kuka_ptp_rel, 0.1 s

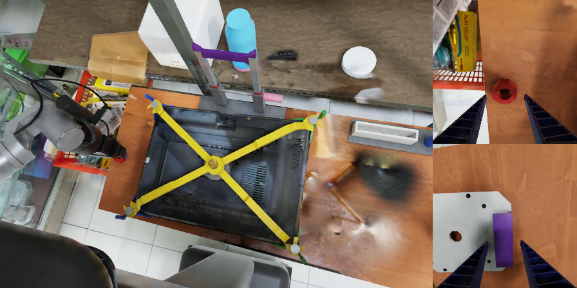R joints -24 -74 43 -43 -97 54 -28, 226 -657 56, -1 -17 -98, -100 9 -1, 53. L joints -21 60 -37 -95 57 73 57, 286 341 27, 0 0 -100, 4 -100 0, 61. Camera 179 -173 854, 22 23 -95, 18 -96 -20

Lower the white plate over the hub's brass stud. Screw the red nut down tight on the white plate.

R: PTP_REL {A1 -0.37, A2 0.63, A3 0.01, A4 1.18, A5 0.02, A6 0.01, A7 -0.70}
R: GRIP(53.3)
L: PTP_REL {A1 -0.10, A2 -0.37, A3 -0.15, A4 0.75, A5 -0.14, A6 -0.27, A7 0.37}
L: GRIP(61.3)
